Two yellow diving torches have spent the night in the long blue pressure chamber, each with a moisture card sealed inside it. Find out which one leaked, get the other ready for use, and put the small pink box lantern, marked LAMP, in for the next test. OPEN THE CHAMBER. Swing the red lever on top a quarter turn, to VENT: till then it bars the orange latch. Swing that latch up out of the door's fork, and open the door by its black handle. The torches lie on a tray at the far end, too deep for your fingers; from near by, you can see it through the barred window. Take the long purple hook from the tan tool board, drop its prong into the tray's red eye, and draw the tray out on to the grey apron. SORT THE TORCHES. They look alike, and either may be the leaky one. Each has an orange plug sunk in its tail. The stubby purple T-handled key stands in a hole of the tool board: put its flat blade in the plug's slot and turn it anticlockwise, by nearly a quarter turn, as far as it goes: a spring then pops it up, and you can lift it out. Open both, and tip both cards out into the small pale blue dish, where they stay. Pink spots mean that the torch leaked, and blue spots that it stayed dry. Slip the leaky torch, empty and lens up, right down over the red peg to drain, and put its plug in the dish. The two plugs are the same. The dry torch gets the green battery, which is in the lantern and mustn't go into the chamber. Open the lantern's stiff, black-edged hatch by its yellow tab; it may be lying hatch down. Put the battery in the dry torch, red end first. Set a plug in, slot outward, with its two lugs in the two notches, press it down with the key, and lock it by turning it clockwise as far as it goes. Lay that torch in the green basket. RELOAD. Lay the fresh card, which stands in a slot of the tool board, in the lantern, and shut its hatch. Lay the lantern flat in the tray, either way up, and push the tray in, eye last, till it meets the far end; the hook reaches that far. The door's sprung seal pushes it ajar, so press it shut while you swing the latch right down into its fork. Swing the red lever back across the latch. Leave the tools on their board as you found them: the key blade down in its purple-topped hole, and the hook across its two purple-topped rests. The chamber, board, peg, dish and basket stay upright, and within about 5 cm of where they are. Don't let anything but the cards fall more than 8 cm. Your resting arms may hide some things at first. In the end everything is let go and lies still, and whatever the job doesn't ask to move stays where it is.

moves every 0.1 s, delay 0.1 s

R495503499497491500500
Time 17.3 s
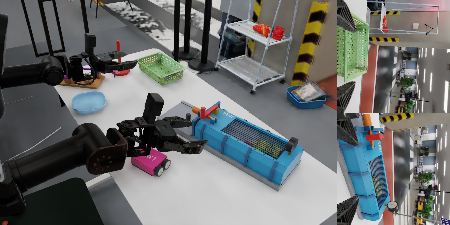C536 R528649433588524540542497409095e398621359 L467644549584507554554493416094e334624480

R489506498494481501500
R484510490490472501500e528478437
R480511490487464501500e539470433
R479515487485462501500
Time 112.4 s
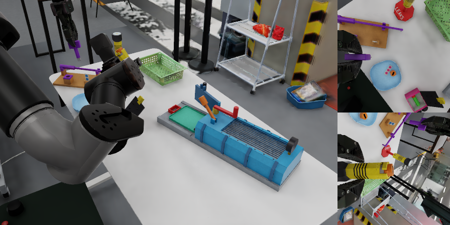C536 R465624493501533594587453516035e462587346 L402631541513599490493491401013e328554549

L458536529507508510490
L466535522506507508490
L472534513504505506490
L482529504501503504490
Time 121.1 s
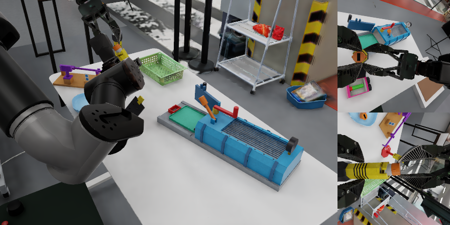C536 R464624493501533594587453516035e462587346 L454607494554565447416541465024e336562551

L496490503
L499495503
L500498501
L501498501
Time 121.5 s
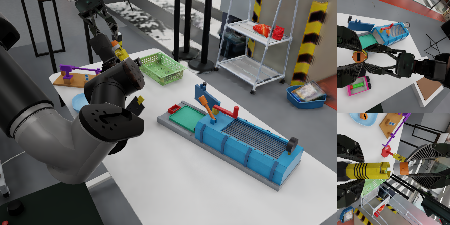C536 R465624493501533594587453516035e462587346 L453605495554565447416542465024e334560550

L501498502
L501498501
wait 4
L497497504
L494495508
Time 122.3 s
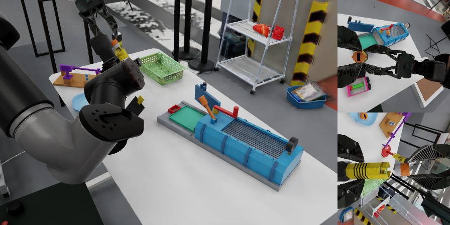C536 R465624493501533594587453516035e462588347 L452604495554565447416542465024e334560550

R490510508500495491490 L497505516501496503490
R480520517500490483490 L501517521501493506490
R464533526499485476490 L506533528500490509490
R458540531498481469490 L509546533500487512490
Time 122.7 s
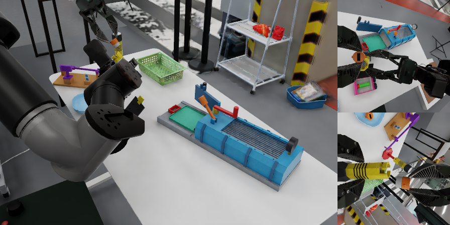C536 R458631499497533594570433525034e463591354 L453609505554570453417536458024e334560550

R453544533498479467490 L510553534500486514490
R456544533499480467490 L510552533499486514490
R459542530499480466490 L510552534499486514490
R461538528499479463490 L510553534500486513490
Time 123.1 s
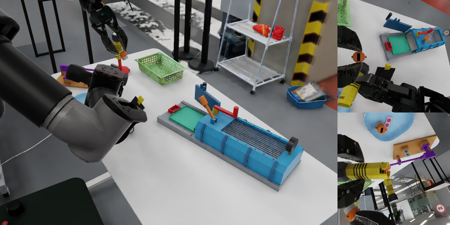C536 R440648513487538591519410540034e465596372 L457630520548580464422520441024e343567550

R473524521502479460490e502499538 L510552534500486513490
R482511515505479457490e504493529 L509552534500486514490
R489505510507479456490 L510552534500486514490e536524491
R487501508507478455490 L511551534500486513490e539524488
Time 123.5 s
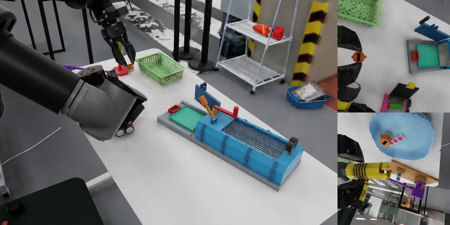C536 R431653521485541590450418529034e467594387 L461651535538589474433507426024e356574548

R485502504507479456490 L508547525500489510490
R481501503507480458490 L504543519500492508490
R484502501505486470490 L501538508500496505490
R490501500503491481490 L499534502
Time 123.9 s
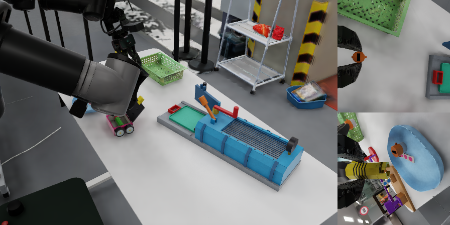C536 R425653523485541590409459504034e469588395 L464667544532593479443501418024e366581544

R496501499501495491490 L498525498
Re499503497 L497518498
Re498505496 L499509498500500500514
L499505498500500500513
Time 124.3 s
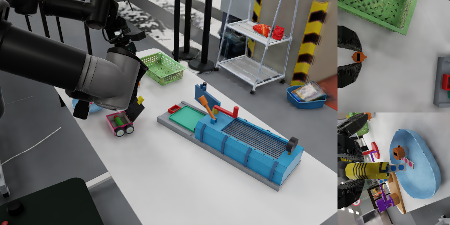C536 R424653523484542589406467499034e470587397 L464673544531593479443501418024e368583543

L499503498500500500511
L499502498
L499502498
hold
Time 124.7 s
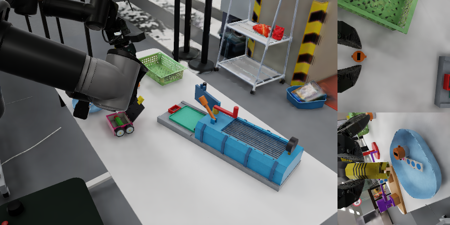C536 R424653523484542589406466499034e470587395 L464674543531593479443501418036e368584543

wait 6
R508492492499503506490 L500490499
R516485483498507513490 L500480499
R528475472497511521490 L501474494500502500489
R533468465496514528490 L500476488500504500489
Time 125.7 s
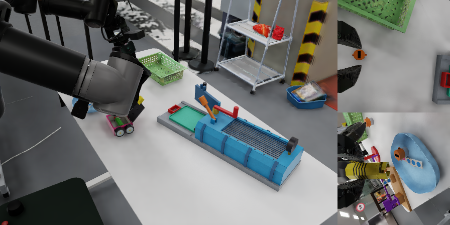C536 R429648516484542589414449509034e472585385 L463669542530593479442500418034e367582543

R538471461498518533490 L498483467502509501491
R537475460500520537490 L494489451503512502500
R535485456500521540490 L493491438502514502500
R535487457501522540490 L493491437503515502500
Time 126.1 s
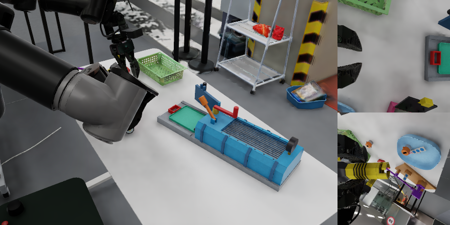C536 R445638499489536593459414529034e471582361 L461663525525594477431500427025e369581544

R535490456502521541490e480495445 L493490436503515502500
R535489457504520541490e479491449 L492490436502515502500
R537489456504520542490 L492490437503515502500
R536489456505519542490 L492491437503515502500
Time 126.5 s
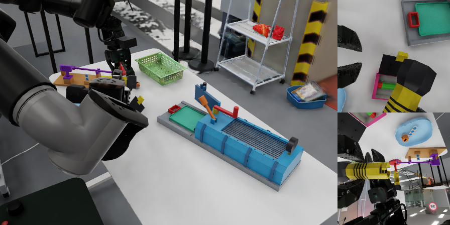C536 R459633480497527596527407527034e464578341 L458660499517596477418501443025e376581541

R537490456506517542490 L493493440502515502500
R539493456506516542490 L493495446502513502500
R541493455507515542490 L495503463502509501500
R539494455508514542490 L497510476502506500500
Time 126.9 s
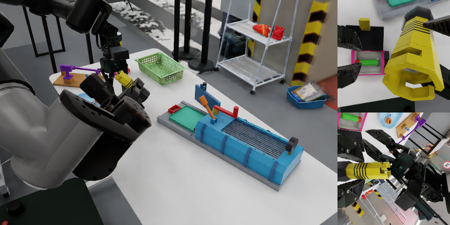C536 R473627463505516599582443505034e459571330 L455658478511597477409500458025e386582536

R537497456508513540490 L498515491
R533498458508511538490 L497518495
R523499470505508527490 L498512500
R514501480503505517490 L498505499
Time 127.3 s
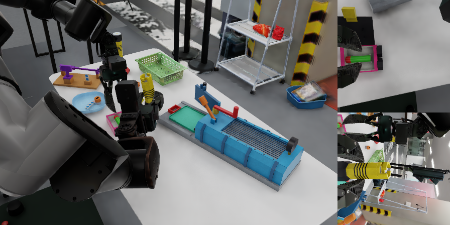C536 R485625448513510599599489488034e455568325 L455663475511597478408501460025e388584533

R504499492502502508490
R501501497
hold
hold
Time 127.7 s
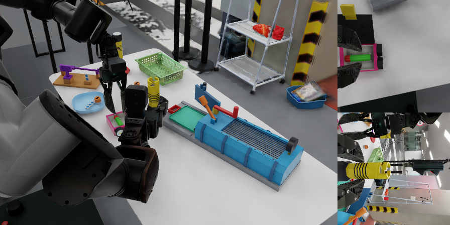C536 R488625445516509598599499484034e454567323 L454664475510597478408501460025e388585533

hold
L501507496500497501500
L502514491500494501500
L501521492499495500500
L500524495
L499520500
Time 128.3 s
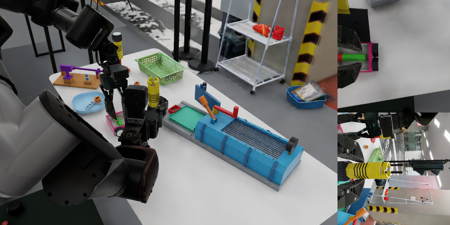C536 R488625445516509598599499484034e454567323 L456671473512597478411501455025e388590529

L498515500
L499508500500500501475
L499503500500500501475
L500500499500500500484
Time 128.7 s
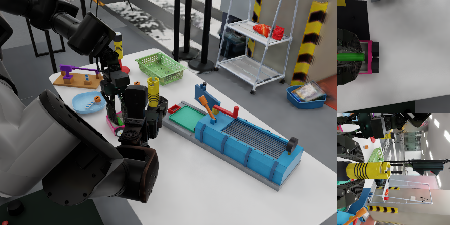C536 R488625445515509598599499484034e454567323 L455675473511597478411500454017e387591528

L500500500500500500484
L499500500500500500484
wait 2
L500488500
L500476500
L503462502498500498490
L504456505497499496490
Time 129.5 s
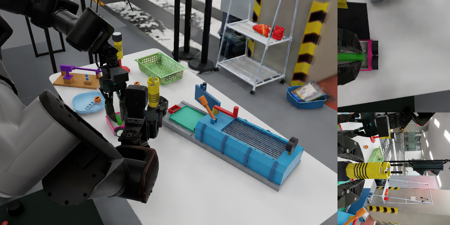C536 R488625445516509598599499484034e454567323 L454667472511597477411499455017e384589531

L505448511488497490490
L505443514479496484490
L503443524476493481490e417494533
L501444523474493480490e415490523
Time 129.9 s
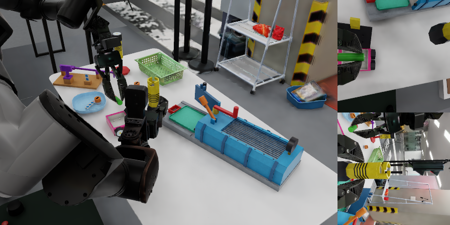C536 R488625445516509598599499484034e454567323 L456645476530583454413504450017e366586540

L501444527474493480490
L500446527474493481490
R493500512 L500448528474493482490
R486500524 L500450528474493482490
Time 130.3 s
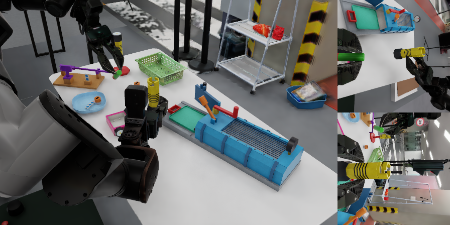C536 R488625446516510598599499484034e455568325 L457620484554546430419507442017e339581545

R474498541 L500451528474493482490
R470498551 L499451526474494482490
R466496556 L499452525474494482490
R467496555 L499453523475494482490
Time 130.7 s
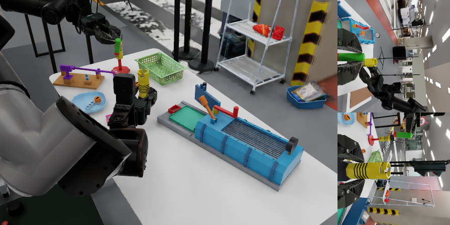C536 R476626465516510598599499484034e458575331 L457597494567500426426503433017e330581543

R467496555 L499473516482496487490
R467496555 L500491511489497492490e501526486
R468496554e502534535 L501505506494498496490e502522487
R469496552e498534536 L501514503497499498490
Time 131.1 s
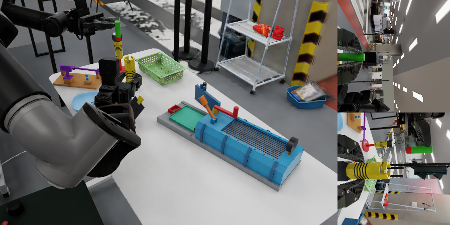C536 R463626487515510598599499485034e462586344 L457591498569476431429500429017e329589539

R478496538 L500511502
R486498525 L500504500
R496501511
R500500504
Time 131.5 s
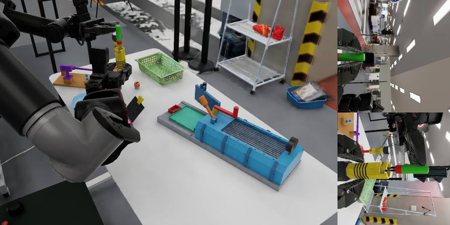C536 R456625499515509598599500485034e462594353 L457594499569476432429499429017e330592537

R502501501
R502500500
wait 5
L500502499
L499504497500499499490
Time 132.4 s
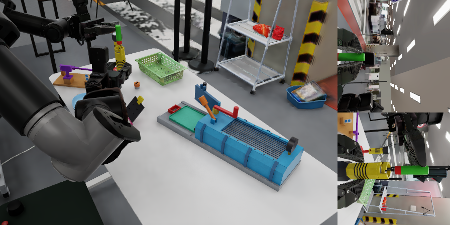C536 R456625499515509598599500485034e462594354 L457594499569475432429500429017e330592537

L499506497
L498508496499499500490
L499506498
L500505499
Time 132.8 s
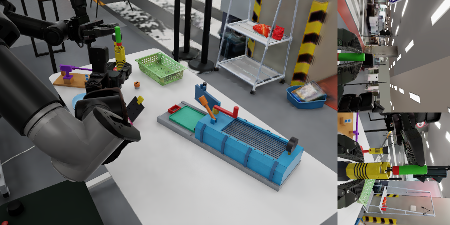C536 R456625499515509598599500485034e462594354 L456595497569474432430501428017e330594535

L500507500
L500512500
L500518500
L500522500
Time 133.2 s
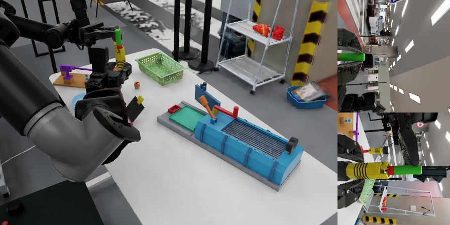C536 R457625499515509598599500485034e462594354 L456599497569474433430501428017e330596534

L500522500
L500521500
L500513500499500500518
L500506500499500500518
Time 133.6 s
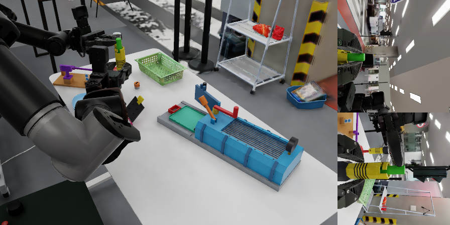C536 R457625499515509598599500485034e462594354 L456606497569473433430501428018e332599532

L500502500500500501515
L499502500500500501506
L499502500
L500502500
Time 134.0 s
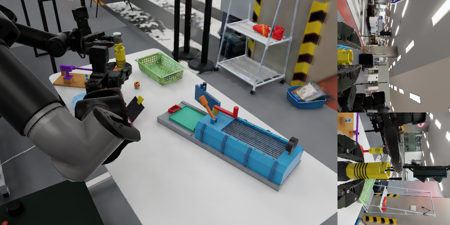C536 R457625499516509598599499484034e462594354 L456606497569473433430501428033e332600531

hold
hold
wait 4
L492497507
L485494515
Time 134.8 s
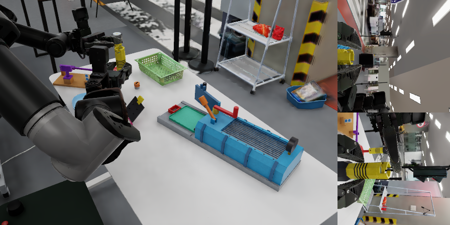C536 R457625499516509598599499484034e462594354 L456606498569474433430500428033e331599532

L485499520503500503500
L488504521505499505500
R504500496494495492490 L498521525512498513500
R509499492487491484490 L506538529518498521500
